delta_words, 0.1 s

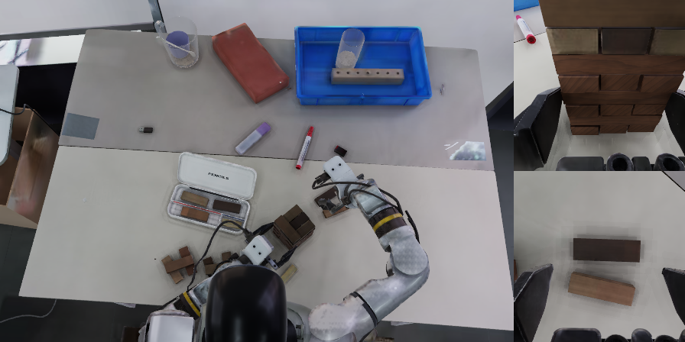R 188 1025 346, -21 93 30, 82 1 57, 81. L 61 1045 246, 76 21 61, 63 -1 -78, 71. Camera 1086, 0 93 37, 100 0 0

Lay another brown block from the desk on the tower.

R right 3 down 16 away 7 tipaway 0 open 1 L close 14
